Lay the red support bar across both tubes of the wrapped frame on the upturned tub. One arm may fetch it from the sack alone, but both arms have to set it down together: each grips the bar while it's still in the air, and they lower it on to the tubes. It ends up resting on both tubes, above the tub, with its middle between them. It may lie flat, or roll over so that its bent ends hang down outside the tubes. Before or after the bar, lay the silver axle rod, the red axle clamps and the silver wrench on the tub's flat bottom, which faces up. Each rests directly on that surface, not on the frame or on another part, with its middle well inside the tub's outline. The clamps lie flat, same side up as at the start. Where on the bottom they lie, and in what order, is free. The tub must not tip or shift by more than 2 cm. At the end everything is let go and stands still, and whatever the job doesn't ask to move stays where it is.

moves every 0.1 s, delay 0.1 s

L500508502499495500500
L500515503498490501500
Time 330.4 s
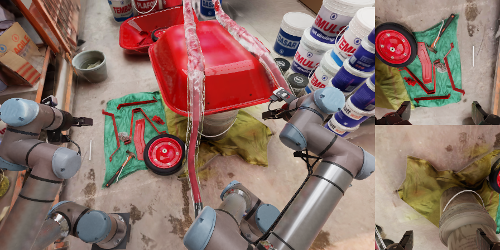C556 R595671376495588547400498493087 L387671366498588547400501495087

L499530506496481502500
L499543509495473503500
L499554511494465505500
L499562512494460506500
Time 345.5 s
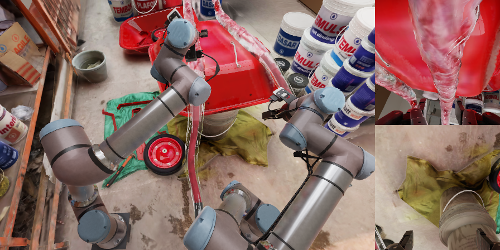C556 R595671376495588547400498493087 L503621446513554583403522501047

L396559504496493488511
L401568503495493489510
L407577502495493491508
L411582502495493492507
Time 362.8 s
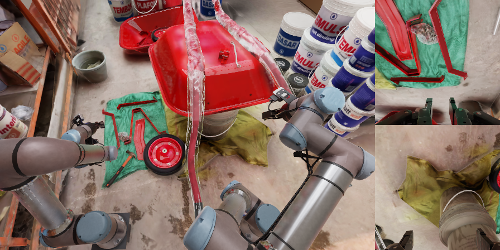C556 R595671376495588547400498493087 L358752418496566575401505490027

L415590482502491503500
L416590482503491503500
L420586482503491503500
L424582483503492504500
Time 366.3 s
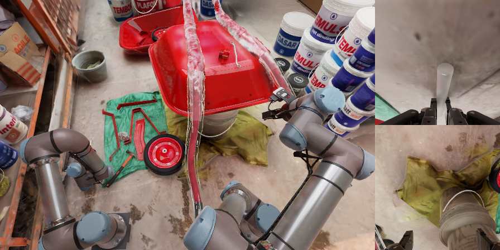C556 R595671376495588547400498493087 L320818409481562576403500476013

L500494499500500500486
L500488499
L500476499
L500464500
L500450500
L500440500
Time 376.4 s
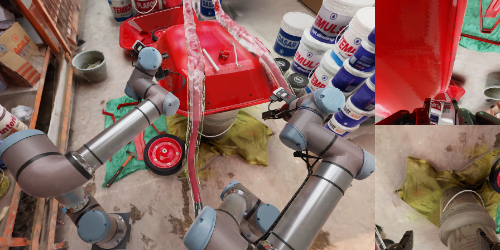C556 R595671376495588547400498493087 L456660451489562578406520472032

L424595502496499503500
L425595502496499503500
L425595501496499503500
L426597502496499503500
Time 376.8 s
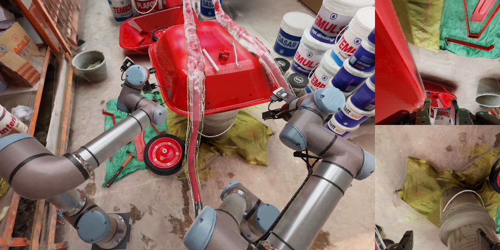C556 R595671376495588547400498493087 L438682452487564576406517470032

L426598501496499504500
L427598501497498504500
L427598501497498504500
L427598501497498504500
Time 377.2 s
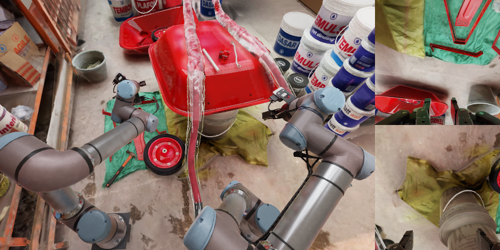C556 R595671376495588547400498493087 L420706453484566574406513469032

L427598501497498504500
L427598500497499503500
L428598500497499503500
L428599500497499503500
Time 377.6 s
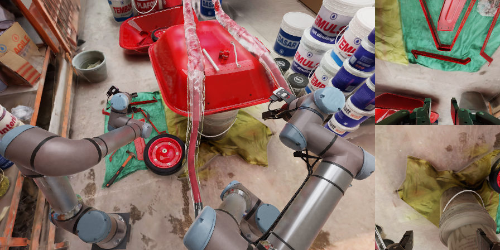C556 R595671376495588547400498493087 L403729453481567572406509467032

L428599500497499504500
L428599500497499504500
L428599499497499504500
L428599499498499504500
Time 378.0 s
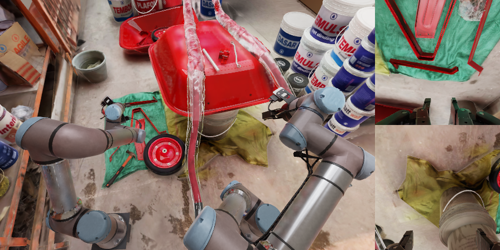C556 R595671376495588547400498493087 L386753454479568570406506466032

L428599499498499504500
L431593500499499504500
L434589500499499503500
L445575500500499503500
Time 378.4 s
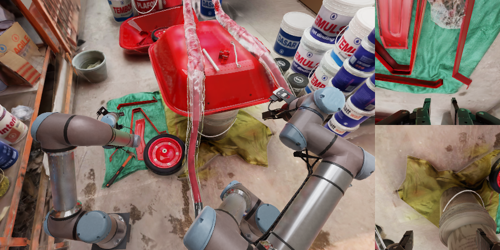C556 R595671376495588547400498493087 L369776453476569569406502465032

L455562500
L469542500
L481526500
L490514500
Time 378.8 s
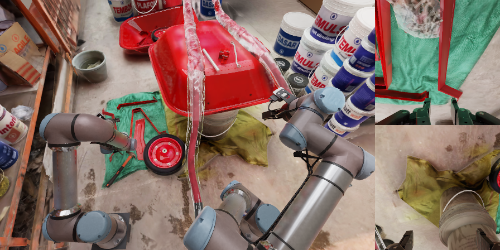C556 R595671376495588547400498493087 L359789453474568568406500465032

L495507500
L498503501
hold
hold
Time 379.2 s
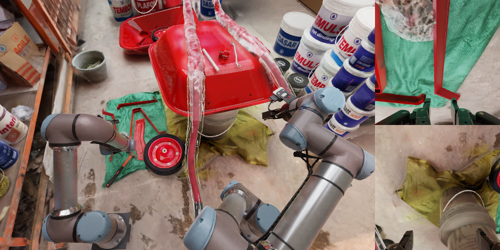C556 R595671376495588547400498493087 L357792453474568568406500465032

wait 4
L501509500
L501518500
L501536500
L501551500
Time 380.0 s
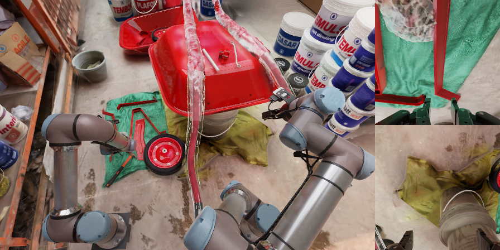C556 R595671376495588547400498493087 L357793453474568569406500465032

L500557500
L500560500
L500551500
L500541500
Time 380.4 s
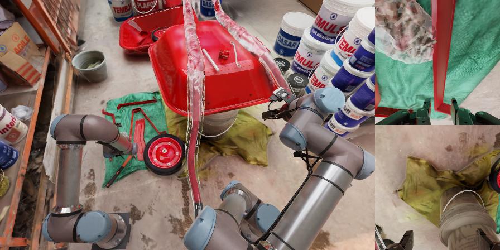C556 R595671376495588547400498493087 L357807454474568569406500465032

L500531500
L500525500
L500517499
L500511499
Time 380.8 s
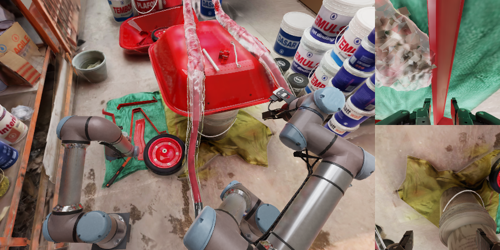C556 R595671376495588547400498493087 L358814454474568569406500465032

L500506499500500500468
L500504500500500500468
L500502500500500500468
hold
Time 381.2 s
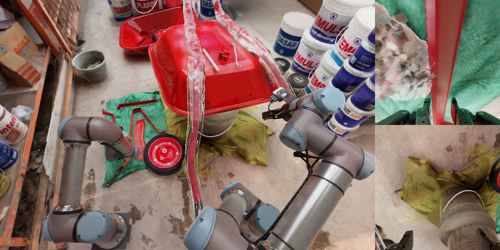C556 R595671376495588547400498493087 L358816454474568568406500465019

L499500500500500500481
L499499500500500500489
L498494499499500500489
L496489498499500500489
L495477498
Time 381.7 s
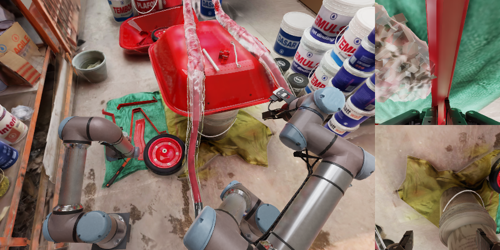C556 R595671376495588547400498493087 L357816454474568568406500465011

L494465498
L494451498
L493440498
L494441498
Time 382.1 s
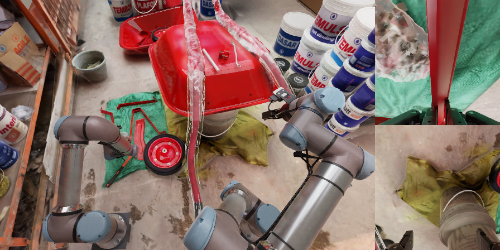C556 R595671376495588547400498493087 L356809453474569568406500465011

L494445498
L496460498
L497473498
L498484499
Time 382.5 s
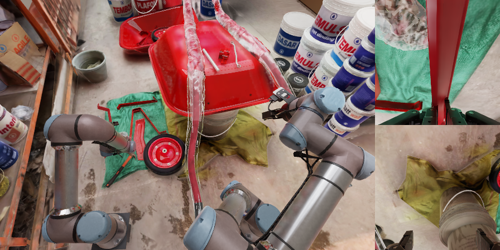C556 R595671376495588547400498493087 L355797453474569568406500465011

L499491499
L499494499
L500496499
L500497500
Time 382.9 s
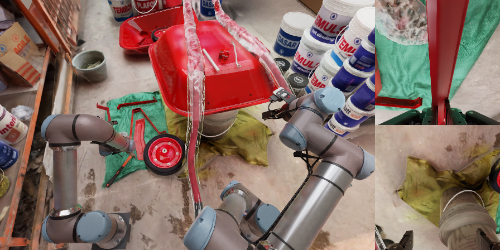C556 R595671376495588547400498493087 L355794453474569568406500465011

hold
hold
hold
hold
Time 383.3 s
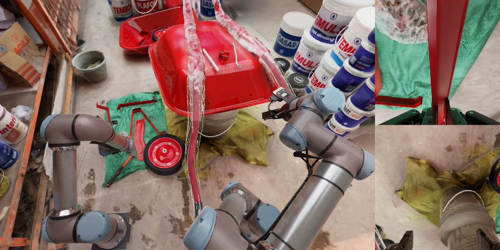C556 R595671376495588547400498493087 L355794453474569568406500465011

hold
L506492499500501500490
L512483497500503500490
L525464494500505499490
L537448492500507499490
L549430489500510499490
L558418487500511499490
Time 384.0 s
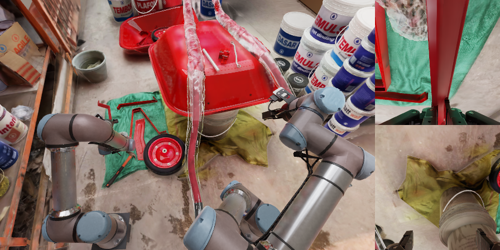C556 R595671376495588547400498493087 L361784451478569569405501469011

L564410485500513498490
L567406483501513498490
L568404482501514498490
L569403482502514498490
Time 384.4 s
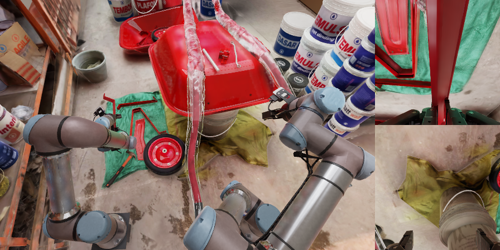C556 R595671376495588547400498493087 L376762448486569571402502479011

L569402481502514498490
L569402481503514498490
L569402481503514498490
L569402481503514498490
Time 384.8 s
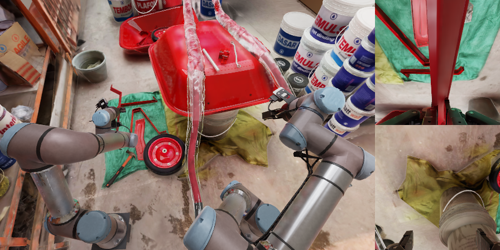C556 R595671376495588547400498493087 L393739444496567574401504490011

L569402481504514498490
L569402480505514498490
L570402481505514498490
L570401481506514498490
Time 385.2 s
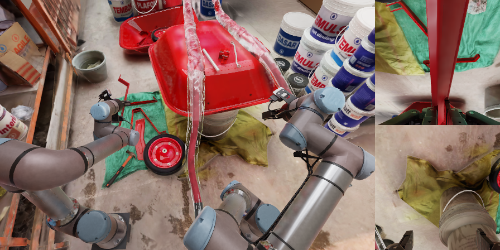C556 R595671376495588547400498493087 L409715440505565576400506502011

L570401481506514498490
L570401480507515498490
L570401480507515498490
L571401480507515498490
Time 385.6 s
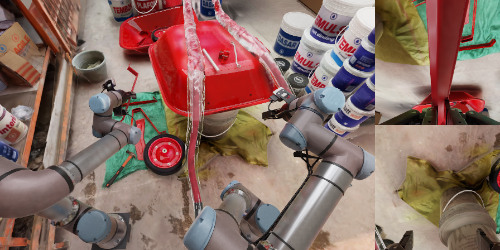C556 R595671376495588547400498493087 L424695436514561578401507513011

L572401479508515498490
L572401479508515498490
L573402479508516498490
L574403479508516498490
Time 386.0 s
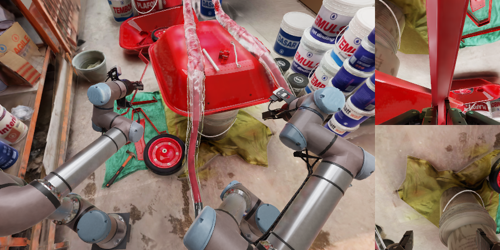C556 R595671376495588547400498493087 L443669431526556579404507527011

R495492498497496500500 L575404478507517498490
R489484497495491499500 L577406478507517498490
R482469495492482497500 L580409477506518499490
R477456494491474495500 L583411477506519500490
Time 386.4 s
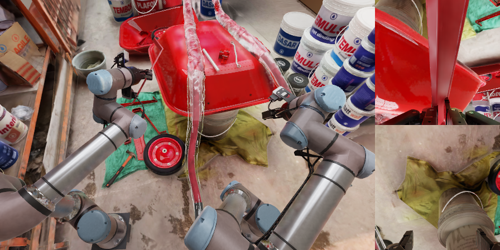C556 R594670376494589545401498490087 L459649426536551578408506539011

R479445497493465494500 L589418476503522502490
R483439500495460492500 L594425475501524504490
R489436505497456492500 L600437475498526507490
R494435508500454492500 L605446474497528509490
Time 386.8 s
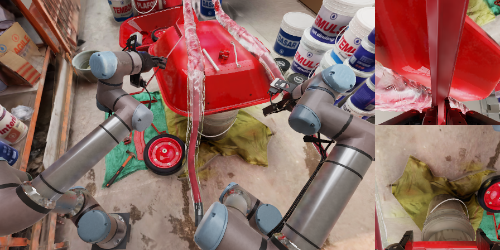C556 R589656375487592536408502461087 L483627420551550570418503557011

R497436511501453492494 L610459473495530511490
R499437513503452492494 L614470473494531512490
R501438514504452492492 L617483474494532512490
R501439515504452492490 L618494474495532513490
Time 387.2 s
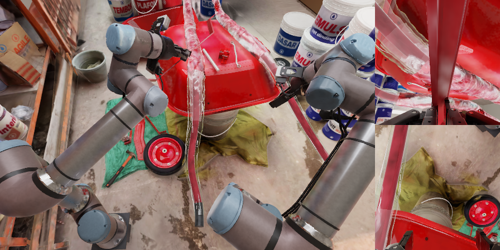C556 R589642378481593531427508432085 L506618415560556557432500573011

R502441516505452492500 L619506476497532512490
R501443518505452492500 L618516477499531512490
R500451523503452493500 L611525479502529511490
R498459528502452494500 L605531481504527509490
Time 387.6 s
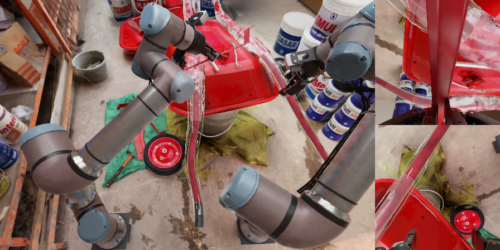C556 R589626382475594525465515408077 L537618409567565536456495590011

R496473535499453495500 L586531485505523507490
R493484540497454495500 L570529488506518505490
R492494539496461496500 L548521492505512503490
R491501536496467496500 L530514495503508502490
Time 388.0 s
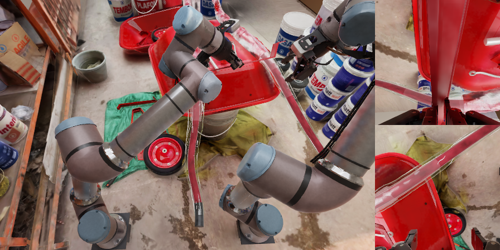C556 R588619391472595514503515401077 L557625405568568526474489596011

R493503526497477498500 L517507498502504501490
R495503517498486498500 L509504499
R497502509498492499500 L505502500
R499501505499496500500 L503502500
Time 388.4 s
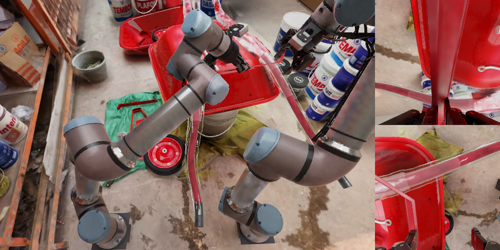C556 R587620396472596507520513403077 L560627405569568525477488596011

R500501502 L502501500
hold
hold
hold
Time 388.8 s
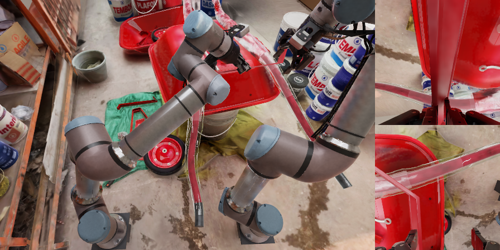C556 R587620397472596505523512403077 L561627405569568525477487597011

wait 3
R498502508
R496505517
R494509525500501499487
R492513532500500499487
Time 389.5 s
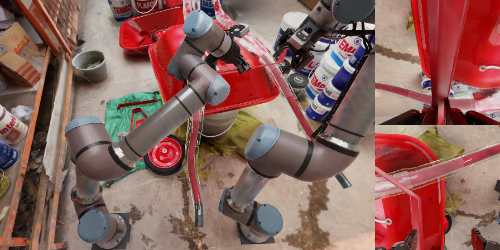C556 R586621399471596505523512403077 L561627405569568525477488597011

R492517531500500499473
R493520528500500500473
R494522525500500500468
R495524522500500500472
